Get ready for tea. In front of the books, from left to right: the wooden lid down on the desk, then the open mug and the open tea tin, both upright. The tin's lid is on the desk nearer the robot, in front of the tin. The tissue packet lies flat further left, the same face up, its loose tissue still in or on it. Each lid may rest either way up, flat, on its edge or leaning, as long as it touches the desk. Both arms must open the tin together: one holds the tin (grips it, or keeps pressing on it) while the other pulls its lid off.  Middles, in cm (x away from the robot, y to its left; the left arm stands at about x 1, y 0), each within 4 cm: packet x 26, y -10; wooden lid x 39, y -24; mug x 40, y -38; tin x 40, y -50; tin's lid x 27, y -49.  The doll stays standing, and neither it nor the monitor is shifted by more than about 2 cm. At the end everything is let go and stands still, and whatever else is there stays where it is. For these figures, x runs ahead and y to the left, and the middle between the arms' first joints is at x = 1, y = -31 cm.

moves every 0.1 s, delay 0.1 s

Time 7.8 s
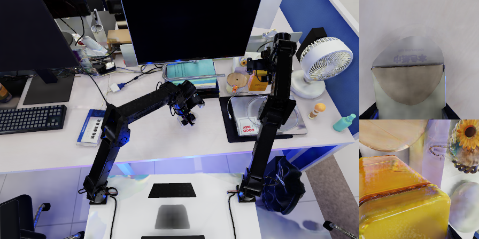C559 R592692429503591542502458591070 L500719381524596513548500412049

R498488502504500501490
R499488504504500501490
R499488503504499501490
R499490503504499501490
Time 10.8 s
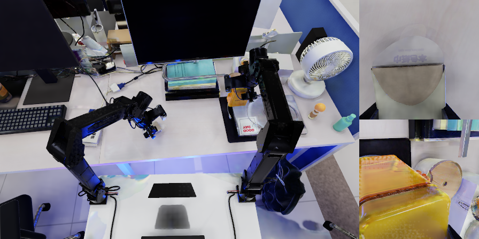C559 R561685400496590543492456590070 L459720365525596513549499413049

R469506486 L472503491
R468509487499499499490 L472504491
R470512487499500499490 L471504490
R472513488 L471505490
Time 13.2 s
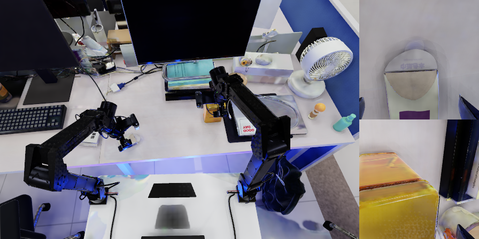C559 R533701391497594534490466593088 L434721356532594515545499411087

R503506493487499498500 L538494515503504484500
R502506493490499498500 L530498513503503488500
R502506493490500498500 L531497514504503488500
R502505494489500498500 L535497515504504486500
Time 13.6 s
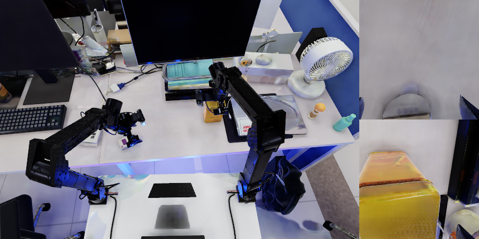C559 R533701390498597524490476596088 L445718361547587517541496409087

R502505494489499498500 L531498513503504487500
R502505493489499498500 L531497514503504487500
R502505493489499498500 L535497515504504486500
R502505493490500499500 L535497515504504486500
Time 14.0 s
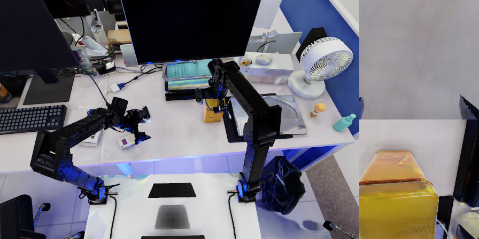C559 R533701391499599516489484598088 L456718365560578518536494407087

R502505493489500499500 L535496515504504485500
R502504493488499498500 L537496516504505485500
R502505493490499498500 L531495513504504487500
R502505492491499499500 L532494514505504487500
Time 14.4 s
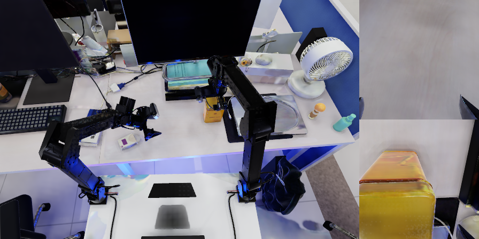C559 R533701391499600508490492599088 L467718370572567519531493405087

R502504493492499499500 L535495515505504485500
R502504493493499499500 L531496513504504487500
R502504493494499499500 L531495514504504487500
R501504493495500499500 L535495515504504486500
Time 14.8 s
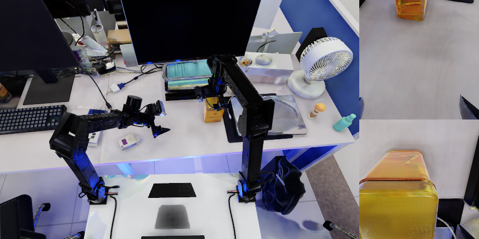C559 R534701390500600502489498599088 L479717375583553519525494403087

R502505494496500499500 L530497511503504488500
R501505494496499499500 L531497511504504489500
R501504495497499499500 L535498513504503489500
R501503497 L531500510503503490500
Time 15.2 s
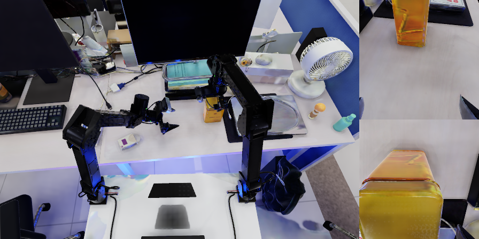C559 R534701390500600500489500599088 L490717380590540517521495402087

R501501498 L526500509503503492500
R500501499 L523500509503502493500
L522501507502502494500
L519502505501502495500
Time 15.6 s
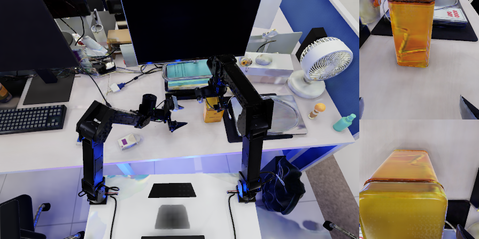C559 R534702389501600499489501599088 L499717384593532516518497402087

L515501505501501496500
L512501504501501496500
L510501503501501497500
L509502503501501497500
